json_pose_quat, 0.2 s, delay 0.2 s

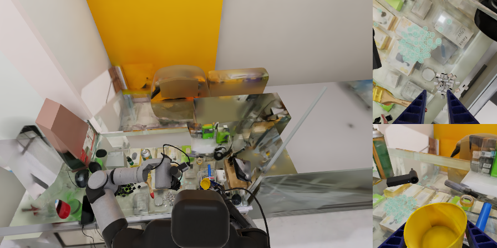R 340 -83 141, 82 54 -21, 55 -84 0, 61. L 335 91 179, 25 -13 -96, -78 -61 -12, 26. Camera -42 -3 1177, 62 3 -78, 2 -100 -2
{"right": {"position": [0.340, -0.083, 0.141], "rotation": [0.179, -0.744, -0.225, -0.603], "gripper": 0.061}, "left": {"position": [0.335, 0.091, 0.179], "rotation": [0.002, 0.887, -0.439, 0.143], "gripper": 0.026}}

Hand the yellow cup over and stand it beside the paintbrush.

{"right": {"position": [0.334, 0.023, 0.119], "rotation": [0.238, -0.720, -0.297, -0.580], "gripper": 0.054}, "left": {"position": [0.336, 0.092, 0.179], "rotation": [0.001, 0.888, -0.438, 0.143]}}
